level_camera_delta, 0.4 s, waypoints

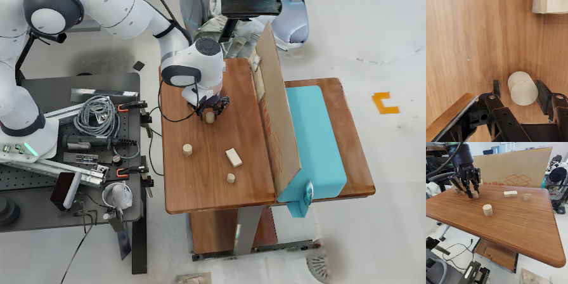R -16 1202 811, 0 100 -1, 100 0 4, 44. Camera 1226, 0 86 51, 100 0 0

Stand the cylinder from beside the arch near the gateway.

R504504502500500500456
